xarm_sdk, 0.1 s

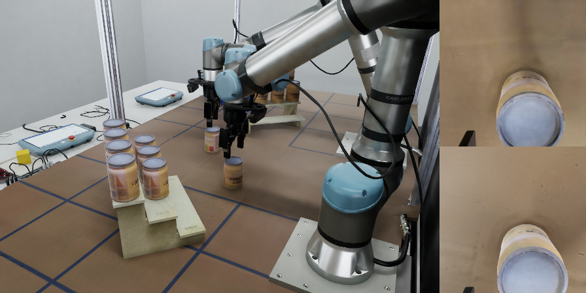R 579 -58 117, 1 0 -100, 24 -97 0, 87. L 381 152 119, 1 0 -100, 5 100 0, 87. Camera -47 1052 593, 43 -80 -41, -88 -47 0
right.set_servo_cartesian([579.0, -57.6, 116.7, 179.9, -0.3, 14.2])
right.set_gripper_position(847)
left.set_servo_cartesian([381.5, 152.5, 119.3, 180.0, 0.5, 177.2])
left.set_gripper_position(846)

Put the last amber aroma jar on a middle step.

right.set_servo_cartesian([578.1, -58.7, 98.8, 179.9, -0.2, 14.1])
right.set_gripper_position(849)
left.set_servo_cartesian([381.5, 152.5, 100.4, 179.9, 0.4, 177.1])
left.set_gripper_position(850)
